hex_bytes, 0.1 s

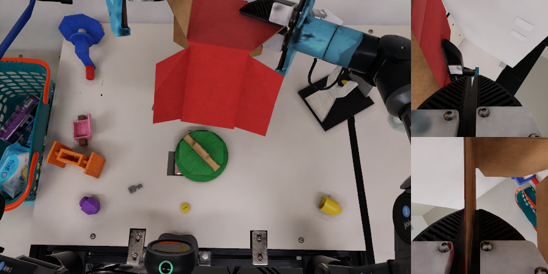R 70 439 353, -85 16 49, -15 83 -53, 3. L -35 316 331, 84 38 40, 11 -83 55, 0. Camera 700, -1 96 27, 100 1 0

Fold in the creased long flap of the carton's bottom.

800800800800800800FFF800800800800800800FFF
